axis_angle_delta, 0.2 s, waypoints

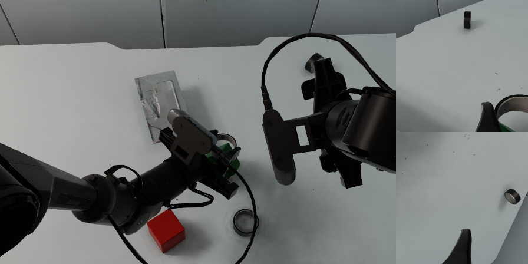R 316 -198 228, 61 -14 -78, 79 20 58, 74. L 361 -63 110, 62 -71 -34, -75 -66 1, 46. Camera 8 7 667, 57 -4 -82, -7 -100 0

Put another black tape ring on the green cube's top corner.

right position: 0.0 0.0 0.0; rotation: 0.66 -0.67 0.34 0.3; gripper: 7.4
left position: -0.1 0.1 -1.6; rotation: 0.92 -0.19 -0.33 1.2; gripper: 3.5
